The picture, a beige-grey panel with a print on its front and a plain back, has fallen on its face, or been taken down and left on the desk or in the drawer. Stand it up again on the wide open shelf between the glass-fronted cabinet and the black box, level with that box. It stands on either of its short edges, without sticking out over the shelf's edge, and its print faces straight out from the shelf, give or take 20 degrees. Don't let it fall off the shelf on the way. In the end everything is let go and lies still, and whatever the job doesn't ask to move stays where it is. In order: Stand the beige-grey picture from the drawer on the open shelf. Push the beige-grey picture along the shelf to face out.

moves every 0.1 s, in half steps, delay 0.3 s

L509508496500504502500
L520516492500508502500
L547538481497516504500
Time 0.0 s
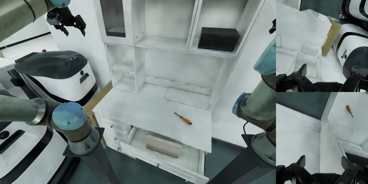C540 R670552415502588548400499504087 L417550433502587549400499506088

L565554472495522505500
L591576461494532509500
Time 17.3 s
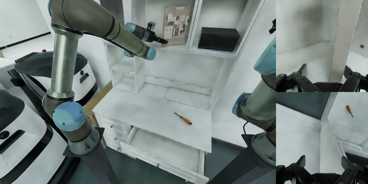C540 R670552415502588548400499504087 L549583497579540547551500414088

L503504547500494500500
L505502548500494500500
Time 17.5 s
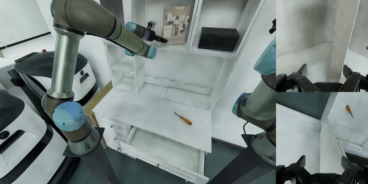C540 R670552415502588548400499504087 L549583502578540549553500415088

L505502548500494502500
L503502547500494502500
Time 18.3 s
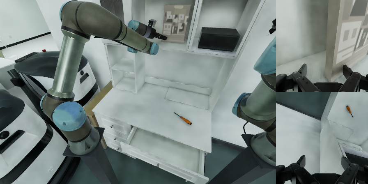C540 R670552415502588548400499504087 L550583517574540553558501418088

hold
hold
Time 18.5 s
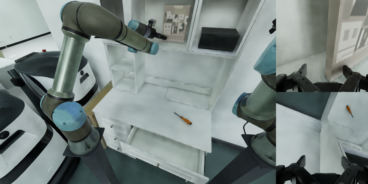C540 R670552415502588548400499504087 L550583517574540553558500419088

L491500492
L481498484
L456490465
L440480452
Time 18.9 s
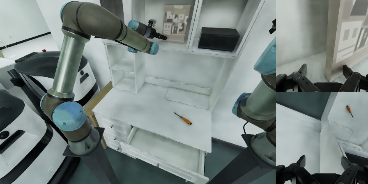C540 R670552415502588548400499504087 L550583517574540553558500419088

L430476431502498498500
L430474421
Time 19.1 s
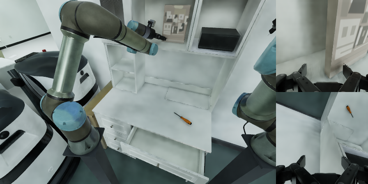C540 R670552415502588548400499504087 L548583515574541553558500419088

L431470405503496496500
L437468396503496494500
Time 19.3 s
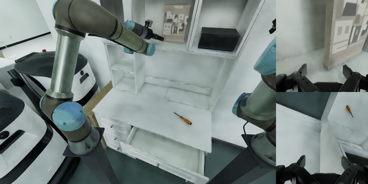C540 R670552415502588548400499504087 L542582510574541553558500419088

L438466388503496494500
L440468388503496494500
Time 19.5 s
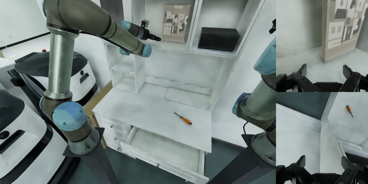C540 R670552415502588548400499504087 L536580503574540554559500419088

L445468397503496494500
L449472406505496495500
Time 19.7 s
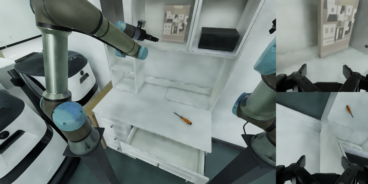C540 R670552415502588548400499504087 L530577493574538556560500420088

L464478434
L476486455
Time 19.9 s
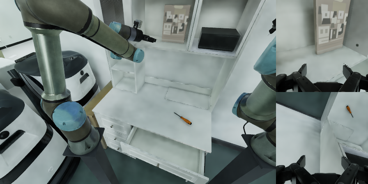C540 R670552415502588548400499504087 L524575483574537557561500421088

L491492482
L496496491
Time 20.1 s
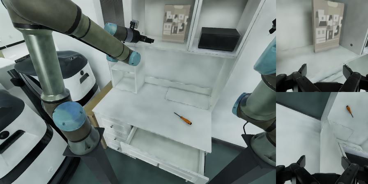C540 R670552415502588548400499504087 L520572475573535558562500422088

hold
hold
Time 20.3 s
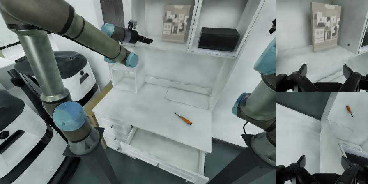C540 R670552415502588548400499504087 L518572472573534559562500422088

hold
hold
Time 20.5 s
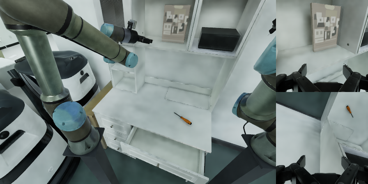C540 R670552415502588548400499504087 L518571471573534559562500422088

hold
hold
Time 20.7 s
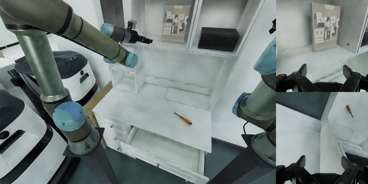C540 R670552415502588548400499504087 L518571471573534559562500422088

hold
hold
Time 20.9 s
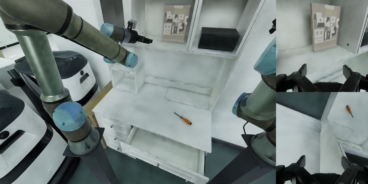C540 R670552415502588548400499504087 L518571471573534559562500422088

hold
hold
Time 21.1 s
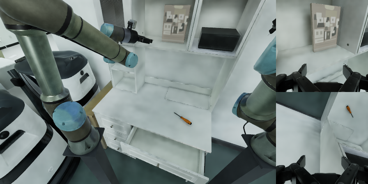C540 R670552415502588548400499504087 L518571471573534559562500422088

hold
hold
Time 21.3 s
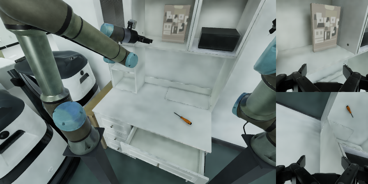C540 R670552415502588548400499504087 L518571471573534559562500422088

hold
hold
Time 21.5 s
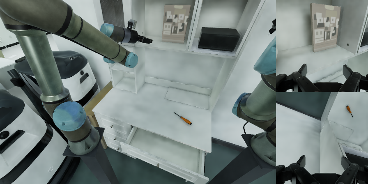C540 R670552415502588548400499504087 L518571471573534559562500422088

done
